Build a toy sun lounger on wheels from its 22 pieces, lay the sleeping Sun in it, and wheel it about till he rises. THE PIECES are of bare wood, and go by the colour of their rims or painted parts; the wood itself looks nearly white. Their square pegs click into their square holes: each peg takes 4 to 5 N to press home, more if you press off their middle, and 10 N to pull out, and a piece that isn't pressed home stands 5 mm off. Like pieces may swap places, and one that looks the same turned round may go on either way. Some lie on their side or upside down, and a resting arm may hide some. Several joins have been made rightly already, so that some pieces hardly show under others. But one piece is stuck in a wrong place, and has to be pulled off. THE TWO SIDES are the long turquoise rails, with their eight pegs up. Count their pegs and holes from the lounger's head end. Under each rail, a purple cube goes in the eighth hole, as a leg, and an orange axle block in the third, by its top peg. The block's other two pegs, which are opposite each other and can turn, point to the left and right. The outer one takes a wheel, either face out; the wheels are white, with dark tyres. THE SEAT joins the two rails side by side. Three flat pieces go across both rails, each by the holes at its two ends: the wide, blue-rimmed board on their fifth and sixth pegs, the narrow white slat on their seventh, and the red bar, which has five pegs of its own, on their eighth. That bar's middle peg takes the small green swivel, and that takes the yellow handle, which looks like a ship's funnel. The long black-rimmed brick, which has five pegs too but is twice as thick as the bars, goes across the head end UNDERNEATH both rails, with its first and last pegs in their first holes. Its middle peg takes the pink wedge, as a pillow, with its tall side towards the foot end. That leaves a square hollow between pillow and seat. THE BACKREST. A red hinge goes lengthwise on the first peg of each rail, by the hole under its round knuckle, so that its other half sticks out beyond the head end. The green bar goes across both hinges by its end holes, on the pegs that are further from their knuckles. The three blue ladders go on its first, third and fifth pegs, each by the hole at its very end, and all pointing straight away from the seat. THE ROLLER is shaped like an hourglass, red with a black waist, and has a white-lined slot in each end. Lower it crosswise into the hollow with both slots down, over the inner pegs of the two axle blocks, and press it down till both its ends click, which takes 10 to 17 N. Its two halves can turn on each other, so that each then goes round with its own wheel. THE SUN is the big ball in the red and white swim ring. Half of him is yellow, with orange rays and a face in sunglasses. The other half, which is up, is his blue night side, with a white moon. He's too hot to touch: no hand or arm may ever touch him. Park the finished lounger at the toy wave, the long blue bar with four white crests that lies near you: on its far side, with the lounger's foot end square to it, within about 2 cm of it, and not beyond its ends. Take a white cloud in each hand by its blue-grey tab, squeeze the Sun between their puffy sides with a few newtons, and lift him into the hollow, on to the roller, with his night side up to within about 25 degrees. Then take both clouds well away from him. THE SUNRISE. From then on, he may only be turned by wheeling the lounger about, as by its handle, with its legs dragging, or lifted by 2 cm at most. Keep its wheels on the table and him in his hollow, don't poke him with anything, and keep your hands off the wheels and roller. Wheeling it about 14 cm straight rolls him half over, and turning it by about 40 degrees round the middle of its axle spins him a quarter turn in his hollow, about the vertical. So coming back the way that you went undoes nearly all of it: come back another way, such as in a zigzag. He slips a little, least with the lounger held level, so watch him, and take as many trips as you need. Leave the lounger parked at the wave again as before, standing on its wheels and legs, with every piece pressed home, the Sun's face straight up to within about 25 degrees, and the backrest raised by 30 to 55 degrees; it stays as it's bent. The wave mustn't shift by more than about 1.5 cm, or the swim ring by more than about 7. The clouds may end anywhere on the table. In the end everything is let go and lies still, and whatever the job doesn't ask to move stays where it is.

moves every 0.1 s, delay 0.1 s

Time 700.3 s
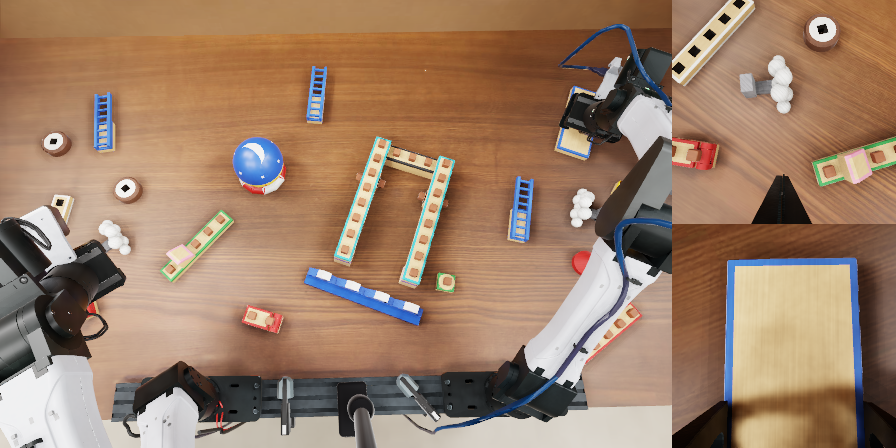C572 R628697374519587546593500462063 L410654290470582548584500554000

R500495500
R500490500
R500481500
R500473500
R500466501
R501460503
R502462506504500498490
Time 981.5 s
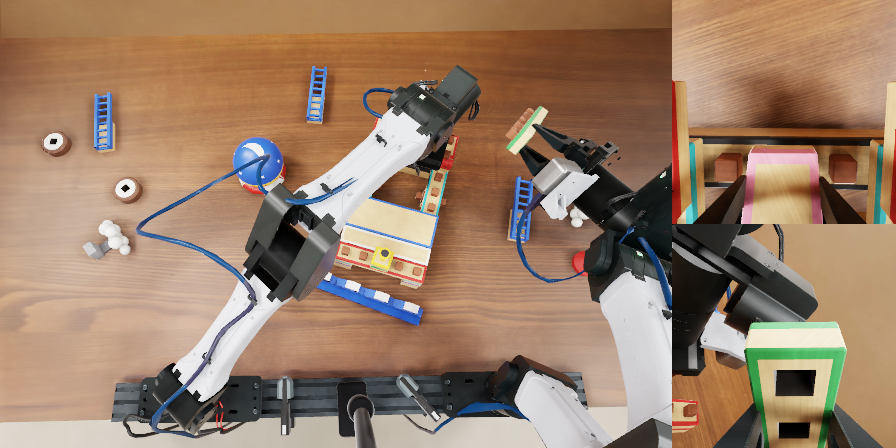C572 R564632330440512579541420543031 L535685349508595531596502471031

L500497500
L501496500
L501496500
L501496500
L501496501
L501496500
L501496501
L502496501
L502496502
L501498501
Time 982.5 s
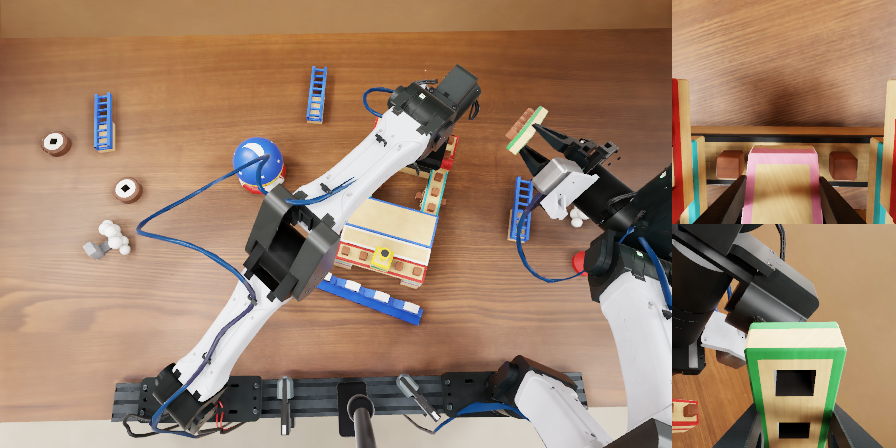C572 R564632330440512579541420543031 L535684349508595531596502471031

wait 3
L501502500
L502503499
L501505499
L501506499
L500508498
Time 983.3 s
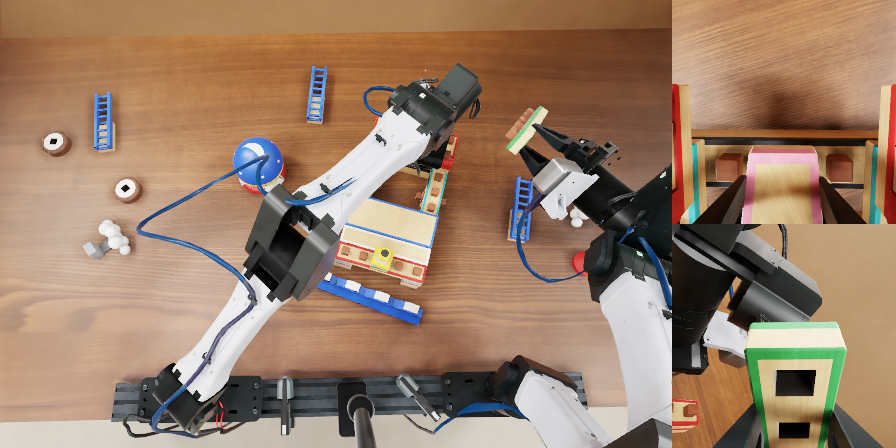C572 R564632330440512579541420543031 L535684350509594532596501471031

L499510496
L498509495
L499506496
L499505496
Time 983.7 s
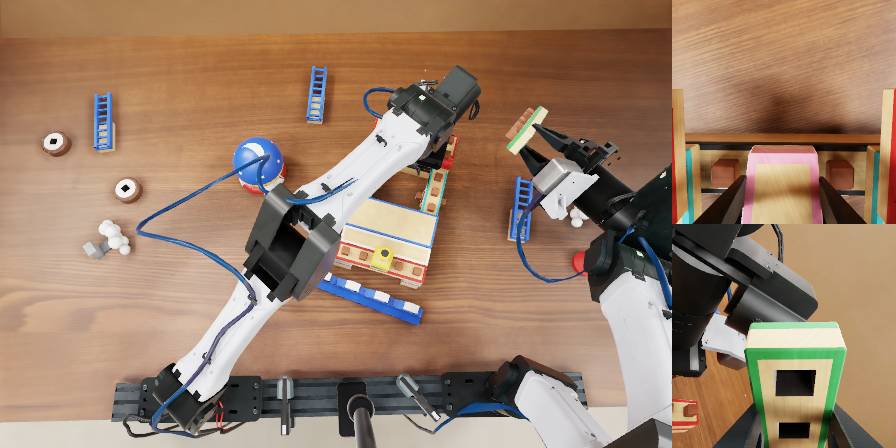C572 R564632330440512579541420543031 L535685350509594532596501471031

L499504497
L499504497
L499504496
L498504496
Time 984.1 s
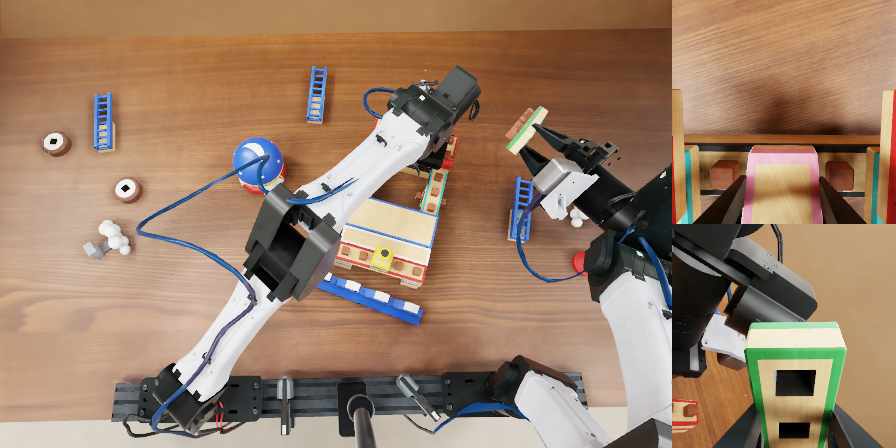C572 R564632330440512579541420543031 L535685350509594532596501471031

L498504497
L497504497
L498504497
L498504498
